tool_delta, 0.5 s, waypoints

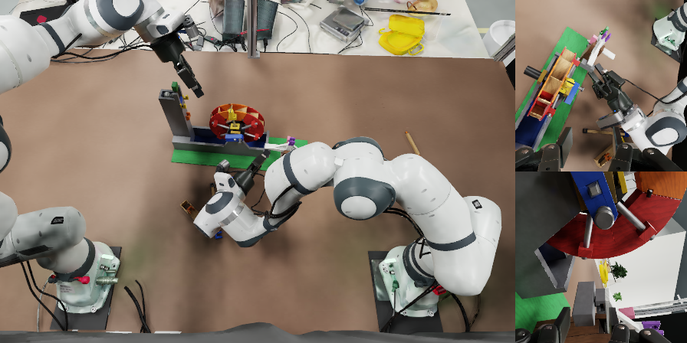R 44 979 548, 56 11 82, 23 -97 -2, 43. L -159 710 617, 47 83 -32, 25 -47 -85, 48. Camera 1092, 2 90 45, 100 -2 0

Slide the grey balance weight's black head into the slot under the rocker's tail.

R499500492501500500504 L500500500500500500499
